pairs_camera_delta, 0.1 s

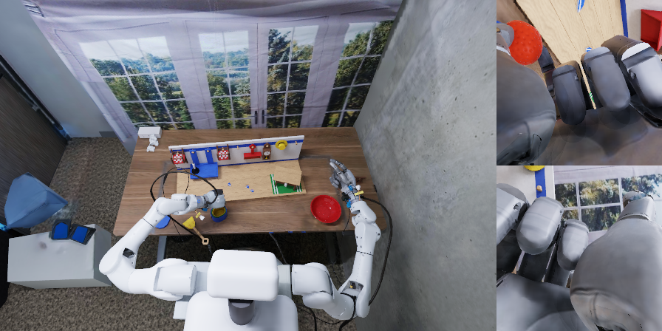R 397 -8 1280, -79 -60 12, -29 21 -93, 58, tips -62 -124 245, -60 -193 245, -21 -128 155, -1 -126 152, 16 -134 143. L -169 197 1400, -25 0 97, 89 -39 23, 26, tips -71 156 216, -71 191 216, -33 154 119, -11 157 116, 4 170 108. Camera 1381, 0 -55 -83

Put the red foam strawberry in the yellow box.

R: position x=+0 y=+0 z=+0 rotation rx=-0.1 ry=-0.1 rz=+0.0 grip=+2 thumb thumb_x=+0 thumb_y=+0 thumb_z=+0 index index_x=+0 index_y=+1 index_z=+0 ring ring_x=+0 ring_y=+0 ring_z=+0 | L: position x=+4 y=+6 z=-3 rotation rx=+0.0 ry=+0.5 rz=+0.8 grip=-26 thumb thumb_x=+0 thumb_y=+0 thumb_z=+0 middle middle_x=+0 middle_y=+0 middle_z=+0
